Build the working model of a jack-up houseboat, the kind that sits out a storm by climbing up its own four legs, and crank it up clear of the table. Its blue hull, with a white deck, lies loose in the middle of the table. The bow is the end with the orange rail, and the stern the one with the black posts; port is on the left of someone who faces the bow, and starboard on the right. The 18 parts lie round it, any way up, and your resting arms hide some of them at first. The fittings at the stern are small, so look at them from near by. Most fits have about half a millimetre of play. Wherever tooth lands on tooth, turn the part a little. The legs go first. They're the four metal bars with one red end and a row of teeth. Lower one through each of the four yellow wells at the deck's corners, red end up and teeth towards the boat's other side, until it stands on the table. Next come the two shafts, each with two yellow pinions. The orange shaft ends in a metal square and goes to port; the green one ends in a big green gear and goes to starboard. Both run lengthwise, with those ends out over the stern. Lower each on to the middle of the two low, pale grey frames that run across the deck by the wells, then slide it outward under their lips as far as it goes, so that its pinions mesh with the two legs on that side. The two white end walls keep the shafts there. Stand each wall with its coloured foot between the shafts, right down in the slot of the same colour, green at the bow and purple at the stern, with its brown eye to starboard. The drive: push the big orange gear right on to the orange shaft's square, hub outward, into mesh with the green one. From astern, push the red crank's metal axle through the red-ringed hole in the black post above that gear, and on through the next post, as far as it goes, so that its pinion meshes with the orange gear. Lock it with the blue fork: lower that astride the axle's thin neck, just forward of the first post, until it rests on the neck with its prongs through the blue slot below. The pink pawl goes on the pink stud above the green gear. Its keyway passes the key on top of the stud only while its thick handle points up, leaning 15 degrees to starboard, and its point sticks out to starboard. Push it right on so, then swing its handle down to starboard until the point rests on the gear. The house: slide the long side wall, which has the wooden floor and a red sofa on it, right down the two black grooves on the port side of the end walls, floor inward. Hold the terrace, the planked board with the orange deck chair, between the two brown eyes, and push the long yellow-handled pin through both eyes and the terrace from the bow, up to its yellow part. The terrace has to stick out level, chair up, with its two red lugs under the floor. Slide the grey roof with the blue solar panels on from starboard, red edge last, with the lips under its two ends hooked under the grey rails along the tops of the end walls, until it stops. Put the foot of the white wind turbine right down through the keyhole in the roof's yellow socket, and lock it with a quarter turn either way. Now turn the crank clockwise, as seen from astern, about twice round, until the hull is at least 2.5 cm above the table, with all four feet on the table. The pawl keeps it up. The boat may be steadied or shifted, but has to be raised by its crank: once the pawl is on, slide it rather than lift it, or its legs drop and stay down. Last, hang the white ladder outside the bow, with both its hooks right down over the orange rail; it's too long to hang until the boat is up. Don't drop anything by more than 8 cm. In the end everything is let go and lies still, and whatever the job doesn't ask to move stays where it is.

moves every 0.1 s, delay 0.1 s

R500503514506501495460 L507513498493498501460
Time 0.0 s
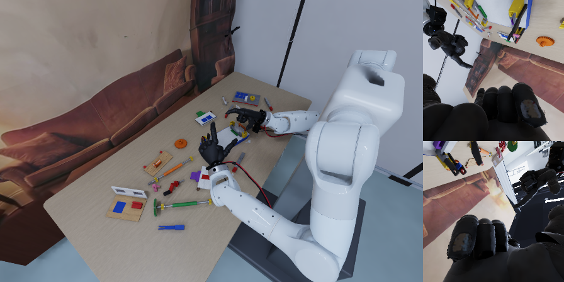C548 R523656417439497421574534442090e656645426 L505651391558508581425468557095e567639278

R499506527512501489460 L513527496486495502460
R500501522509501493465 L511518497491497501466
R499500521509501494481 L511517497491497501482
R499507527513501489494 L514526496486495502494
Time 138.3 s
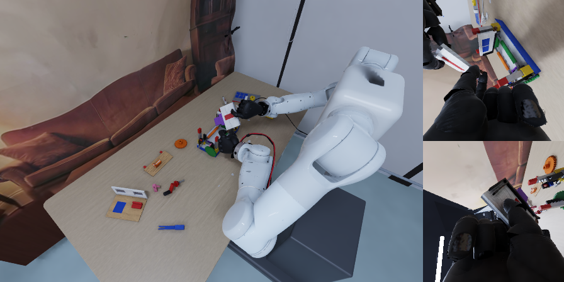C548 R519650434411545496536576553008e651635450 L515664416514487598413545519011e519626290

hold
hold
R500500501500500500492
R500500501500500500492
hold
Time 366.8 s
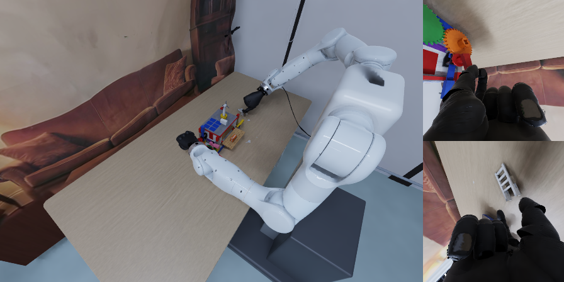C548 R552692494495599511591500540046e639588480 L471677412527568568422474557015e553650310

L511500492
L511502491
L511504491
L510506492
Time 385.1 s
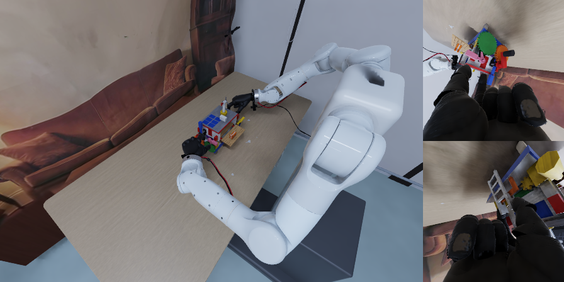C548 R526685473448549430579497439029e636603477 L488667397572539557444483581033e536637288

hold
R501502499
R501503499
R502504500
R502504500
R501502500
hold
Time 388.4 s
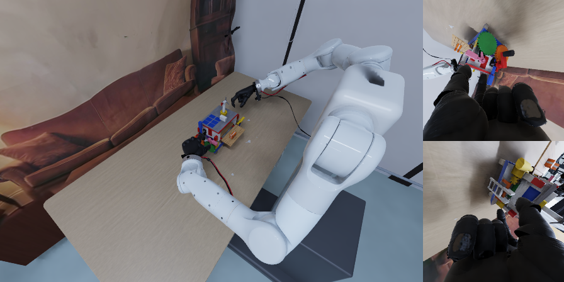C548 R536680482456525414576458450038e637599478 L488667397572539557444483581033e536637288

R503509504495499498500
R503509502495499497500
R502509503496500497500
R502508502496500498500
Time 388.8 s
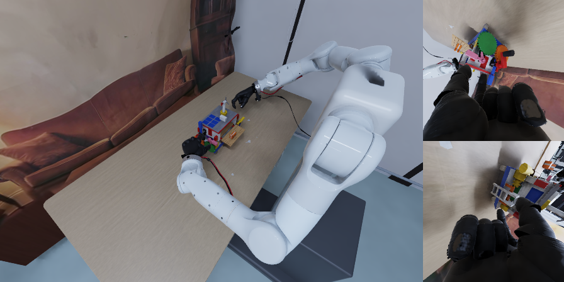C548 R537683484458520412574452453038e633601477 L488667397572539557444483581033e536637288

R502508501495500498500
R502508501495500498500
R501507501497500499500
R501504501
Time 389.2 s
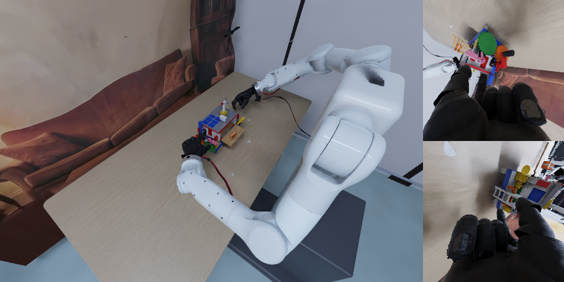C548 R537686485458516411573448456038e631603477 L488667397572539557444483581033e536637288

hold
hold
hold
hold
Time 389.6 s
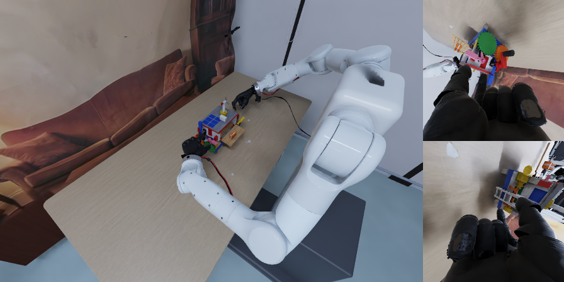C548 R538686485458516411573447456038e631604476 L488667397572539557444483581033e536637288

hold
hold
hold
hold
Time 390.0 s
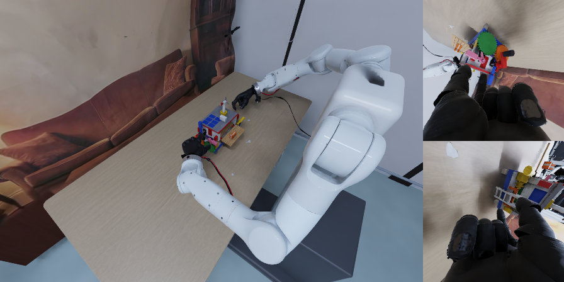C548 R538686485458516411573447456038e630604476 L488667397572539557444483581033e536637288

hold
hold
hold
hold
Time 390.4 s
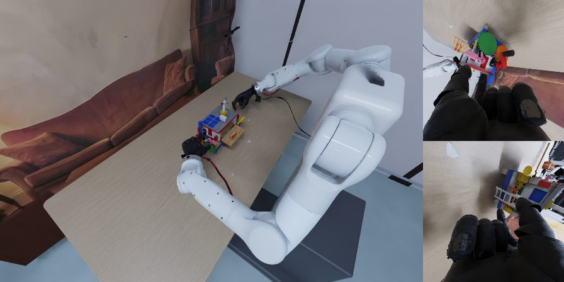C548 R538686485458516411573447456038e630604476 L488667397572539557444483581033e536637288

hold
hold
hold
hold
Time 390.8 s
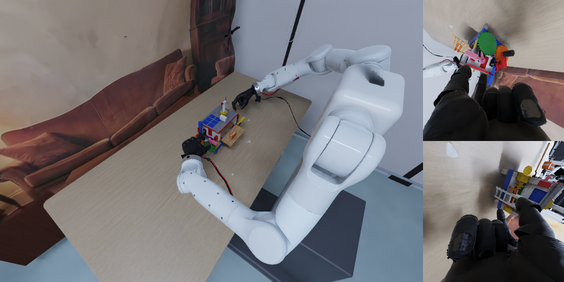C548 R538686485458516411573447456038e630604476 L488667397572539557444483581033e536637288

done
